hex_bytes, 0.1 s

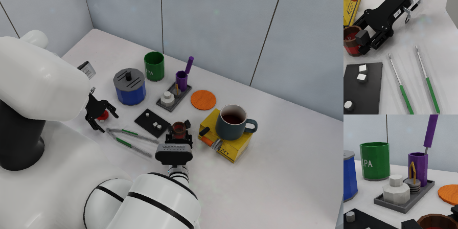R 23 817 511, 3 33 94, 100 0 -3, 47. L -216 777 535, 54 79 -29, -61 13 -78, 62. Camera 835, 0 81 59, 100 0 0

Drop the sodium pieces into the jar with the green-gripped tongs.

800800800800800800FCF80D7F581183284079300F
